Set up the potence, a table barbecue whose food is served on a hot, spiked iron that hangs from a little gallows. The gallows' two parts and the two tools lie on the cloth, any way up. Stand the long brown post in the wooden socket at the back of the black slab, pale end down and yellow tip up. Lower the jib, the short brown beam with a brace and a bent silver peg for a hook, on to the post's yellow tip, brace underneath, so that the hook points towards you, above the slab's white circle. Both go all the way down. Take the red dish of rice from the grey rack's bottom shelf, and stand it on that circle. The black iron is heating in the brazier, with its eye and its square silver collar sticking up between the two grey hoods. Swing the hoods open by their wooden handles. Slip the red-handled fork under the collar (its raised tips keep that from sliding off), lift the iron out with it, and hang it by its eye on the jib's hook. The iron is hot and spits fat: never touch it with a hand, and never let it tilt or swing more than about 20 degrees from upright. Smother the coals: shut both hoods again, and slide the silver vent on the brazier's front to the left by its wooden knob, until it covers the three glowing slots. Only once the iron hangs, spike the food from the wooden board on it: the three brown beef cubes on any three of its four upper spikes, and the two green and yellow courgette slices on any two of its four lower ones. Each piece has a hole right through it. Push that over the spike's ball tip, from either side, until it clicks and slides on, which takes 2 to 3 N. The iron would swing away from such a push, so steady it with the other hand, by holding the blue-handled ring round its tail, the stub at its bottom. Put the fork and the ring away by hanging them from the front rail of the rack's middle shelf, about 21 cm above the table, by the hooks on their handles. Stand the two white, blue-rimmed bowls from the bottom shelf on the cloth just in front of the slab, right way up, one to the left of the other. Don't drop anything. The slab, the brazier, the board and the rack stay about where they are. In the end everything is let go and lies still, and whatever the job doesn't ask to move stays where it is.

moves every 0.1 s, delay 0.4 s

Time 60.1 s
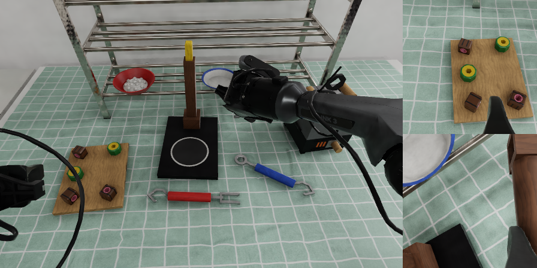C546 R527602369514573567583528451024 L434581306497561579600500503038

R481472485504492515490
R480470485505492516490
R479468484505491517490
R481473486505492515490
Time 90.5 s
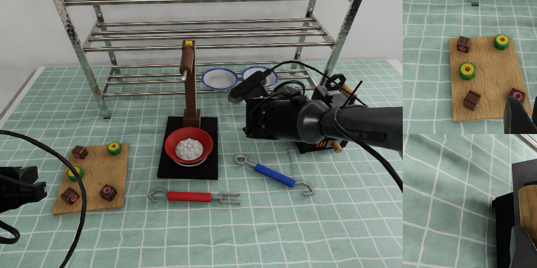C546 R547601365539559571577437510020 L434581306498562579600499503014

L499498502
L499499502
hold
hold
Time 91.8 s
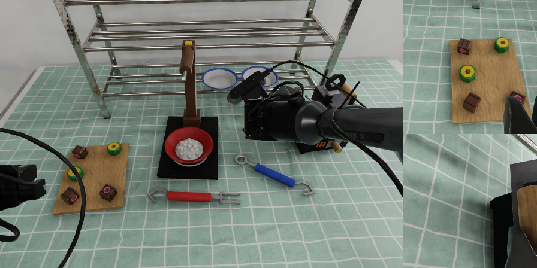C546 R547601365540557572576435509030 L434581307497561579600499504014

R498499495
R497496492
R497488484498500501500
R497480478497500502500
R507469475494498507500
R517463475491495511500
R524457475491491515500
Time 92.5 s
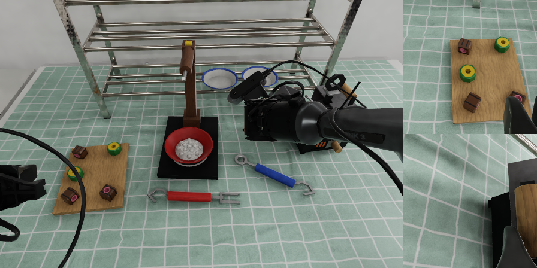C546 R547600363540557572576435509030 L434581307497561579600499504014

R526455476493488517500
R523459478496486519500
R520463481499485519500
R521477491499488519500
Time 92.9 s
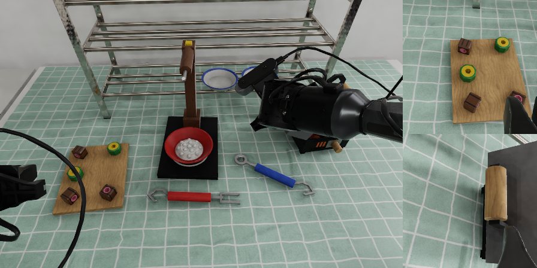C546 R551588355532566568581444516030 L434581307497561579600499504014

R522488500500491519500
R524502512499496518500
R526509519500500517500
R522510520501501514500
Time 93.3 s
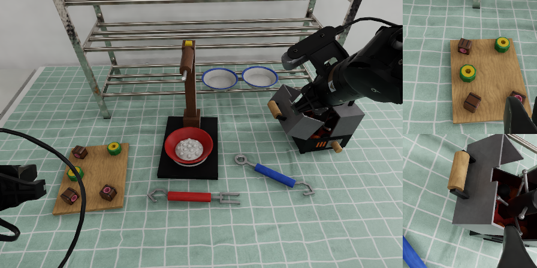C546 R561575348509573567588463529030 L434581307497561579600499504014

R524513521501503512500
R528515523501505511500
R532516524502507511500
R522510518502506508500
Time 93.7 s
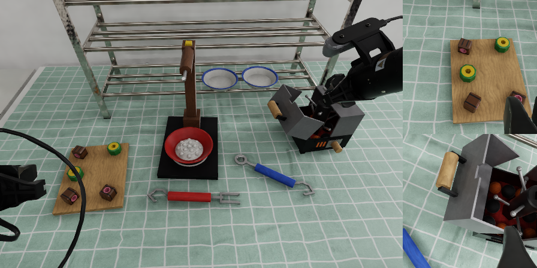C546 R570577352494575565593481530030 L434581307497561579600499504014

R522507516503506507500
R522506514503506506500
R524506515504506505500
R521505514504506505500
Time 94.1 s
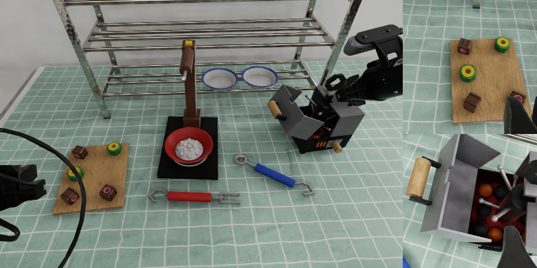C546 R579583357489575565596492525030 L434581307497561579600499504014

R518504512503505504500
R515504510502504503500
R513503508502504502500
R512501508503504502500
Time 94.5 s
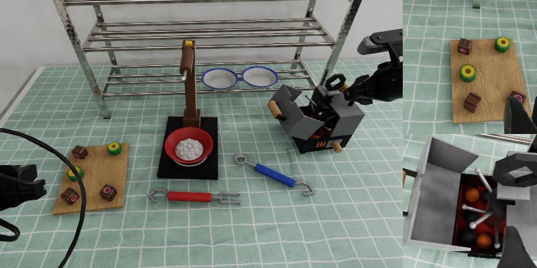C546 R585585360489573567598497520030 L434581307497561579600499504014

R512500508503504501500
R513500508503504501500
R513501508503504501500
R510500507503503501500
